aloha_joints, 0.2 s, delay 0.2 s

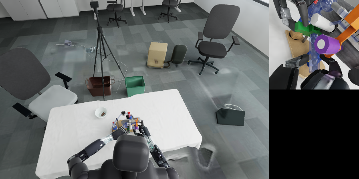R joints -20 -18 22 -89 28 -5 -7, 393 -50 93, 54 82 -22, 75 -34 57, 24, tips 17 18 127, 21 72 146, 6 38 86, -11 34 83, -29 33 81. L joints -40 27 -47 -92 -86 -3 18, 354 2 127, 58 -67 -46, 0 -57 83, 15, tips -34 15 128, -32 64 144, -11 34 84, 6 36 82, 22 39 80. Camera -67 -34 1186, 63 -3 -78, -5 -100 0
[-0.696, 0.473, -0.823, -1.598, -1.498, -0.052, 0.314, 0.15, -0.034, 0.015, 0.128, -0.032, 0.064, 0.144, -0.011, 0.034, 0.084, 0.006, 0.036, 0.082, 0.022, 0.039, 0.080, -0.347, -0.321, 0.386, -1.549, 0.487, -0.090, -0.123, 0.23, 0.017, 0.018, 0.127, 0.021, 0.072, 0.146, 0.006, 0.038, 0.086, -0.011, 0.034, 0.083, -0.029, 0.033, 0.081]

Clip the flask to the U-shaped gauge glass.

[-0.699, 0.472, -0.818, -1.590, -1.500, -0.048, 0.317, 0.36, -0.035, 0.011, 0.128, -0.033, 0.068, 0.144, -0.011, 0.034, 0.084, 0.006, 0.036, 0.082, 0.022, 0.039, 0.080, -0.347, -0.321, 0.387, -1.549, 0.487, -0.093, -0.123, 0.00, 0.017, 0.018, 0.127, 0.021, 0.072, 0.146, 0.006, 0.038, 0.086, -0.011, 0.034, 0.083, -0.029, 0.033, 0.081]
